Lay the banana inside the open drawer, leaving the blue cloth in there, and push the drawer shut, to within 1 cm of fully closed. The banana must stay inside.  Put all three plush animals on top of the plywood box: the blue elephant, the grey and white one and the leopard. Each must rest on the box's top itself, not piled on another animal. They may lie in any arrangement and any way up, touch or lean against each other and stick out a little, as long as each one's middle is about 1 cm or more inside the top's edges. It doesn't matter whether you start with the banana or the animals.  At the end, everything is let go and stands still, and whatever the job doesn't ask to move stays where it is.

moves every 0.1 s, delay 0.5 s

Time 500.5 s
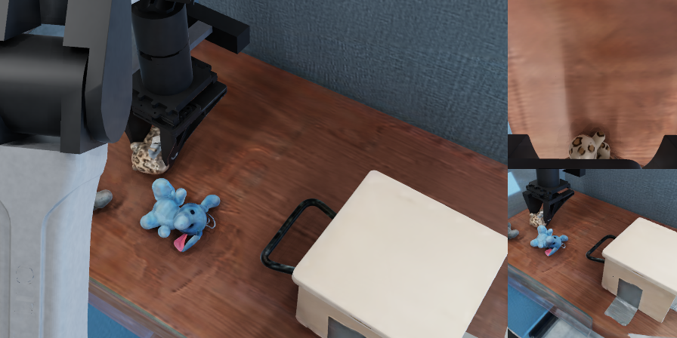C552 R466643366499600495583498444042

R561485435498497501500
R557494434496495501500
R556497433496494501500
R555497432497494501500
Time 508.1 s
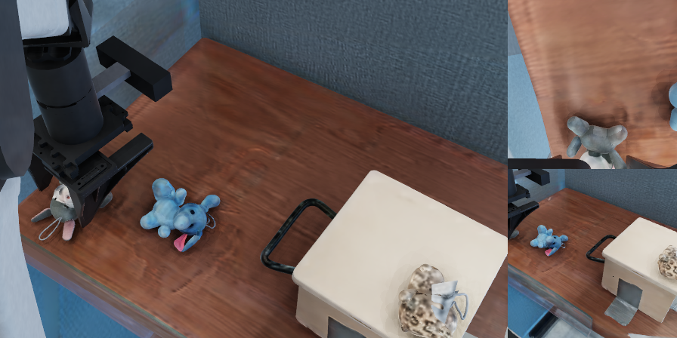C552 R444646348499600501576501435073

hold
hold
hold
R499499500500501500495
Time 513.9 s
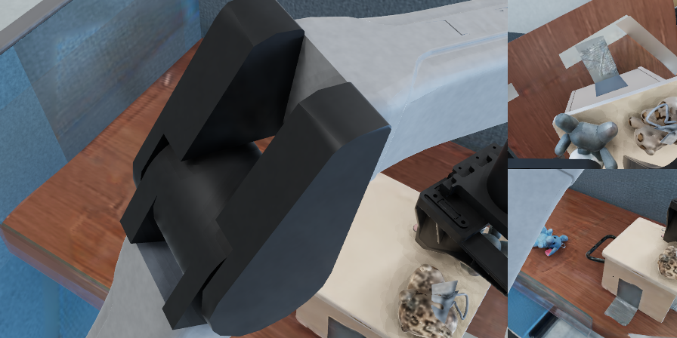C552 R544615324500600500419500442066

R461500507502434499500
R466500506502432499500
R468501504502431499500
R469501505502430499500
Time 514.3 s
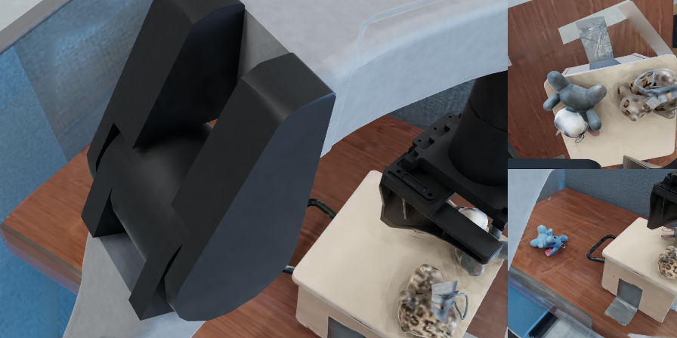C552 R530617330497600499438497422066

R470500504502429499500
R472500504502429499500
R473500504502429499500
R474501505501430499500
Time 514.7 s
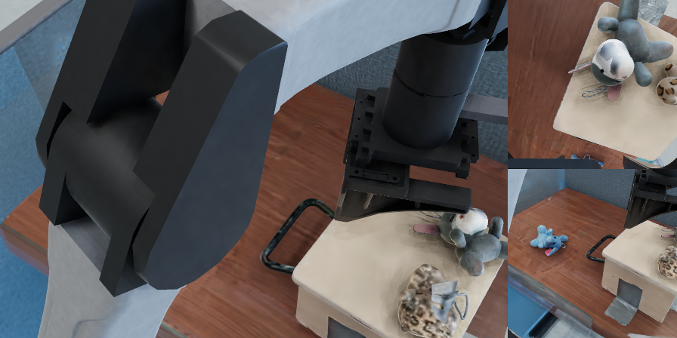C552 R517619334497600498498498400066

R474502505501430500500
R474502506501430500500
R474502507502430500500
R472503509502431500500
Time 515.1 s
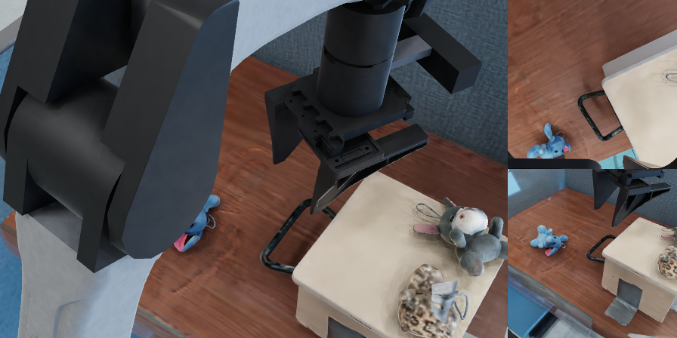C552 R506621338497600498563500423066

R471503510502432500500
R467506512502435500500
R464507513502438500500
R463511514501452500500
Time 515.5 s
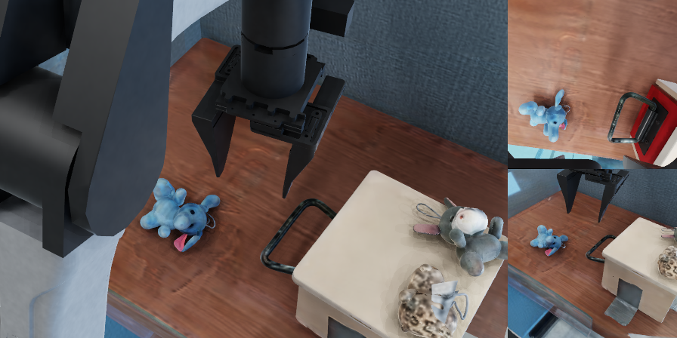C552 R492623340497600497599502490066

R464515514501465500500
R478511509501480500500
R490506502500490500500
R499502500500495500500
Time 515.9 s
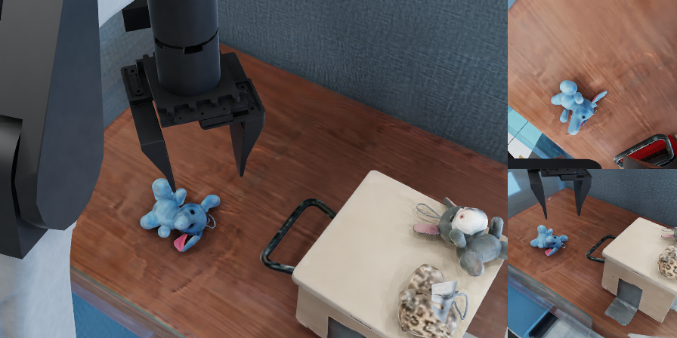C552 R479626342498600497585503552066

hold
hold
hold
hold
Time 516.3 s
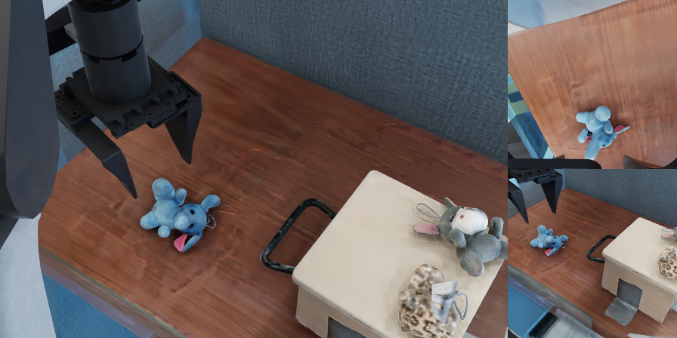C552 R471629345499600498572502569066

hold
hold
hold
R500518500500501500508
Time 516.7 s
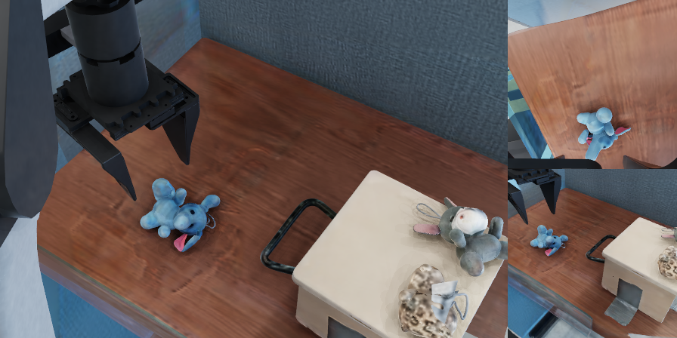C552 R471630345499600498571502570066

R500538500500502500508
R500546496498502500505
R499546493495502501500
R499537493494502501500
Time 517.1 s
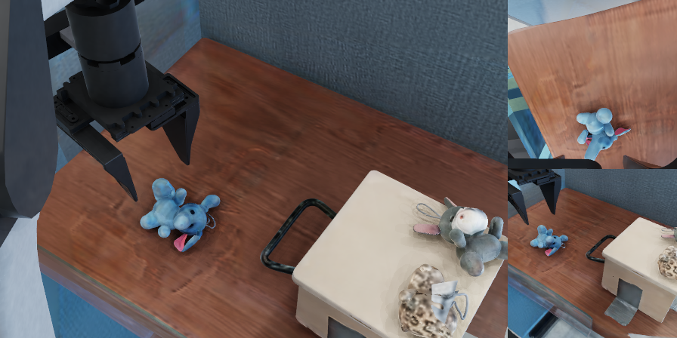C552 R471630345499600499570502571068

R499529493494502501500
R500518494495502501500
R500513496496502501500
R500511496496502501500
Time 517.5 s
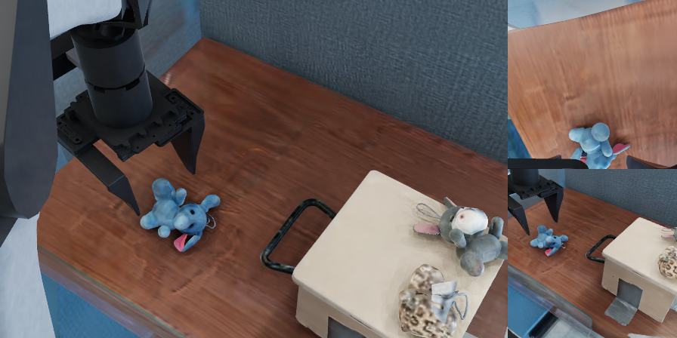C552 R471641346499600502570499571074

R500511495496502500500
R500511495496502500500
R500511495496502501500
R500509496496502501500
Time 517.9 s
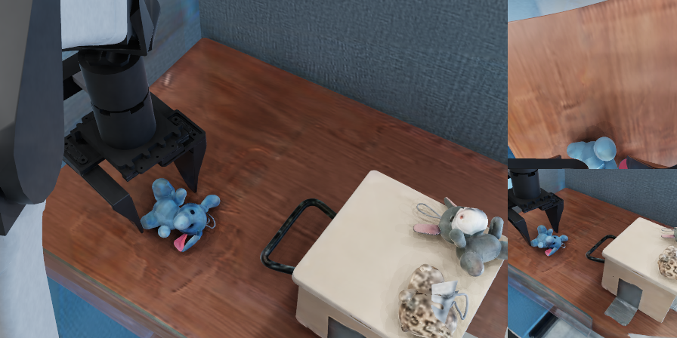C552 R471644346499600501570500571074

R500506498
R500502499
hold
hold
hold
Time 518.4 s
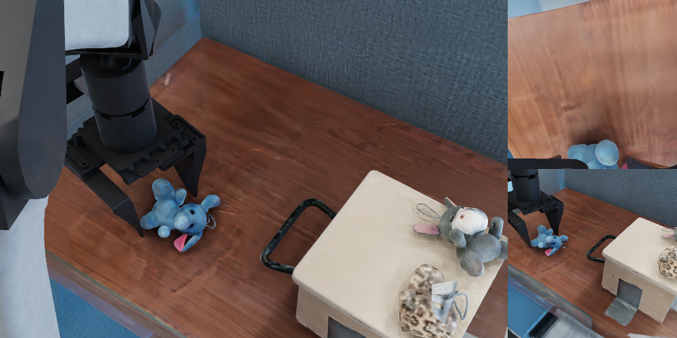C552 R471647345499600498570502571074

hold
hold
hold
hold
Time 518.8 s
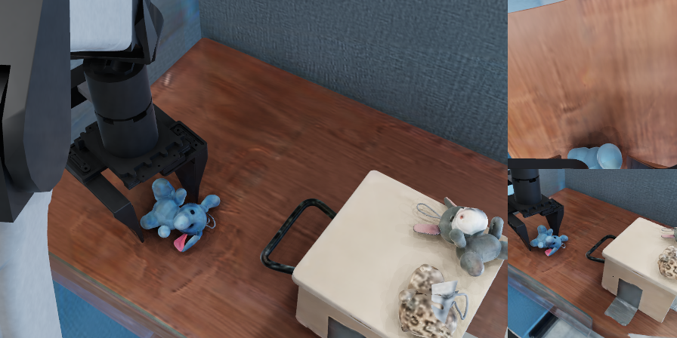C552 R471648344499600497571503570074

hold
R500499502
R500499502501500500495
R500499502501500500495
R500499501501500500490
R500499501501500500490
R500499501500500500490
R500498501500500500490
R500498501501500500495
R500498503501500500490
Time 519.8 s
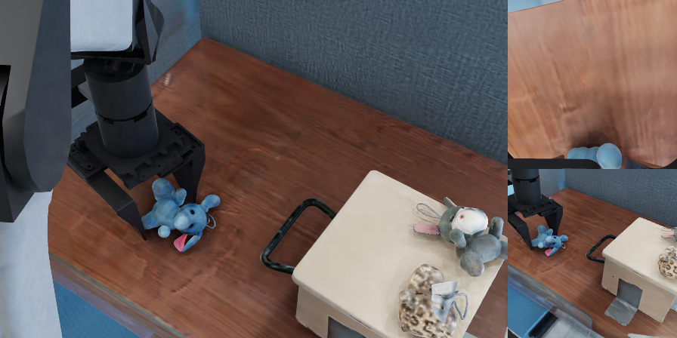C552 R472648344499600497571503570060

R500498501501500500495
R500498501501500500490
R509472502500500500495
R518445502500500500495
